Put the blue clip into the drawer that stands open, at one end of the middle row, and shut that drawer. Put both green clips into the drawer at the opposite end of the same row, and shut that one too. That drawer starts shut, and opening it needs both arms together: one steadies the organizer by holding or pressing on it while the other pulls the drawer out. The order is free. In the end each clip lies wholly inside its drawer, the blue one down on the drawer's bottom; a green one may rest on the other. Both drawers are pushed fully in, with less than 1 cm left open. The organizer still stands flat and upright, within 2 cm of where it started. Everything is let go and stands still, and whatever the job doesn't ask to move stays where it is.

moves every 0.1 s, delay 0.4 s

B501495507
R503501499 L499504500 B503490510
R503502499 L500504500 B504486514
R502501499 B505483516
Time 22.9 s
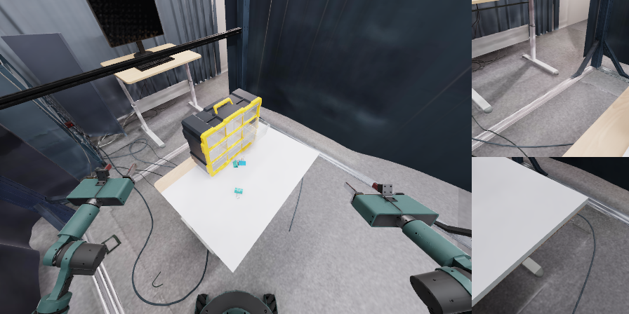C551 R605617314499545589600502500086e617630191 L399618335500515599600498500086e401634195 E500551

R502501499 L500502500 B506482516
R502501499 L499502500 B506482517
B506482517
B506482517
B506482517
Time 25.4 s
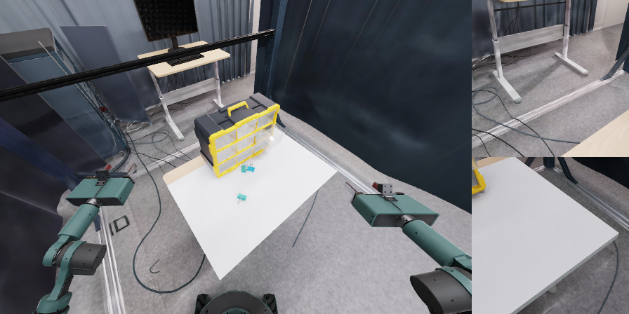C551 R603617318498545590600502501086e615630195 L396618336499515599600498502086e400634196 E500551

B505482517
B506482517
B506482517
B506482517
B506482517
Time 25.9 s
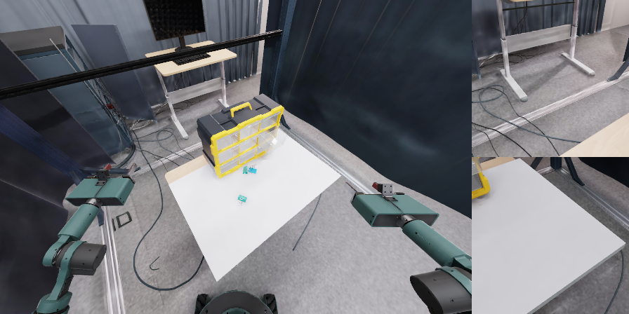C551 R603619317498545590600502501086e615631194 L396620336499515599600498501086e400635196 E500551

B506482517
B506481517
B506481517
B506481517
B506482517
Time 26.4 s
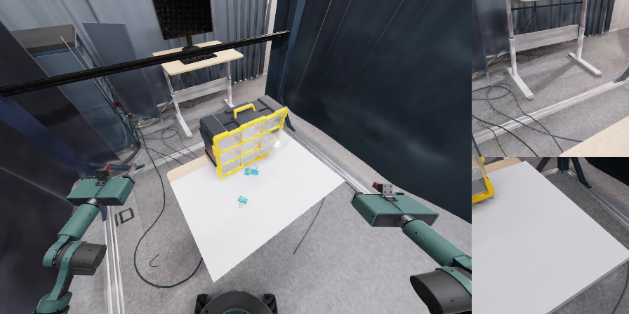C551 R606617317500545590600502499086e615630194 L399618340501515599600498499086e400634200 E500551

B505482517
B505482517
B505482517
B506482517
B506482517
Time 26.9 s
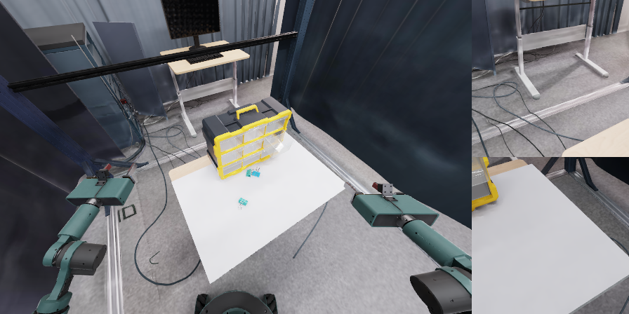C551 R603620315499545590600502501086e614633192 L396621335499515599600498501086e399637195 E500551

B506482517
B506482516
B506482517
B505482517
B505482517
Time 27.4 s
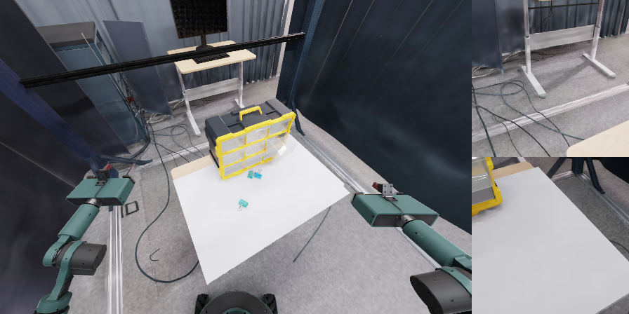C551 R603617317499545590600502501086e615629194 L397617337499515599600498501086e399633197 E500551

B505481517
B506481517
B506481517
B506482517
B506482517
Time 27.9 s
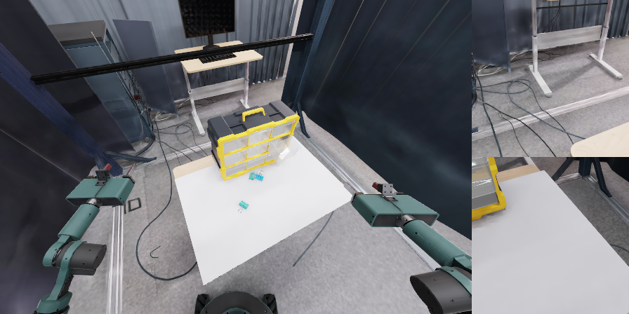C551 R603619316499545590600502500086e614632193 L396620337500515599600498500086e398636197 E500551

B505482517
B505482517
B505482517
B506482517
B506482517
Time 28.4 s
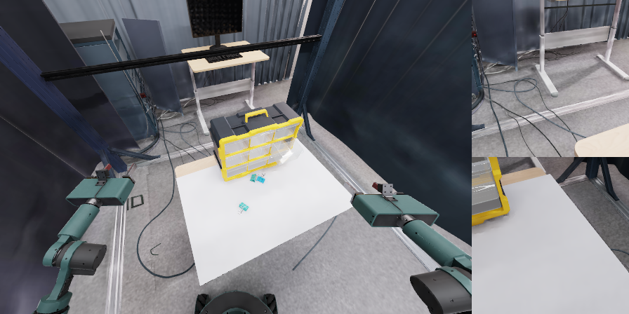C551 R602617316499545590600502500086e613629194 L395618338500515599600498500086e397633198 E500551

B506482517
B505481517
B505481517
B505481517
B505482517
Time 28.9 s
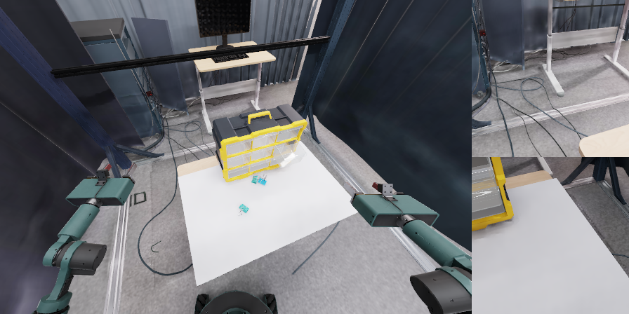C551 R604615313499545590600502500086e615627190 L397616334500515599600498501086e399632194 E500551

B506482517
B506482517
B506482517
B505482517
B505482517
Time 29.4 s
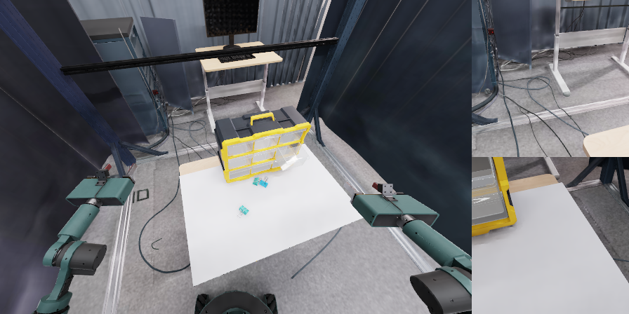C552 R602618316497545589600502502086e616631194 L395619333498515599600498502086e400635193 E500551

B505482517
B505482516
B505481517
B505481517
B506481517
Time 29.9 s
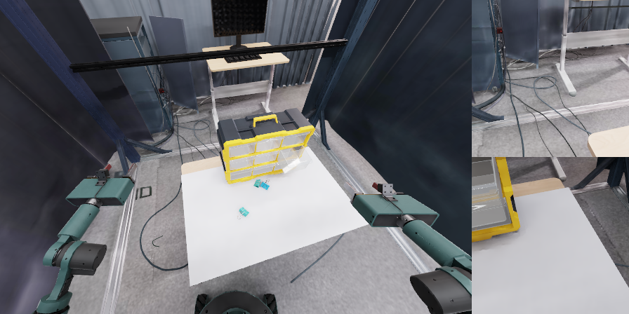C552 R602619314499545590600502500086e613632192 L395620336500515599600498500086e397636196 E500551

B506482517
B506482517
B505482517
B505482517
B505482517
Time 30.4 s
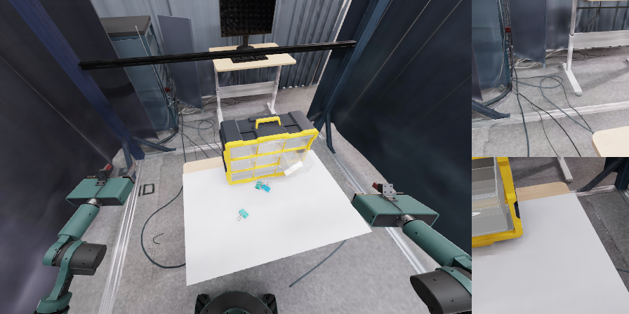C551 R602619314500545590600502500086e613631191 L396620336500515599600498500086e397636196 E500551

B505482517
B505482517
B505481517
B505481517
B505481517
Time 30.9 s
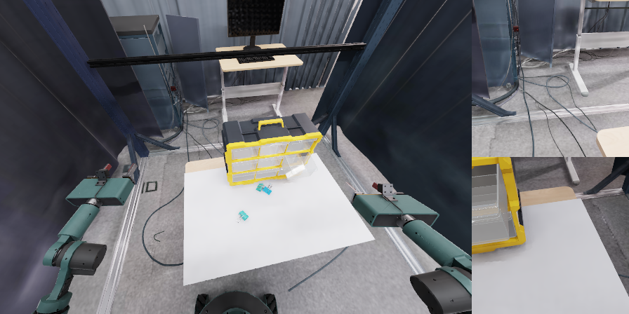C551 R601617317499545590600502500086e612630194 L394618338500515599600498501086e396634198 E500551

B505482517
B505482516
B506482517
B506482517
B506481517
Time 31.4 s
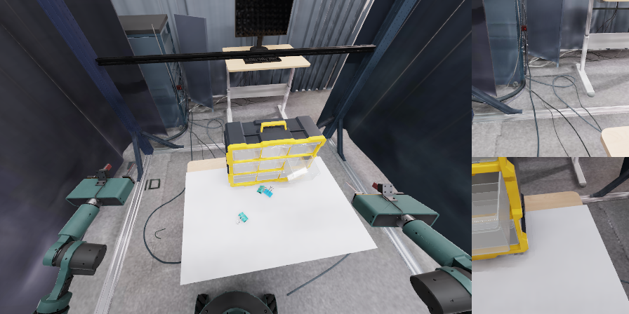C551 R603618316499545590600502500086e614630193 L397619337500515599600498501086e399634197 E500551

B505482517
B505482517
B505482517
B505482517
B505481517
